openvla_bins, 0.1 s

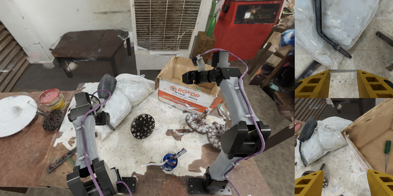R 205 -108 751, -61 -8 79, 78 -19 59, 57. L -235 111 754, 7 20 98, 100 -2 -6, 34. Camera 840, -1 -63 -78

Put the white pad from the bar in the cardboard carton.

125 137 116 125 116 131 160 145 115 130 141 143 148 79
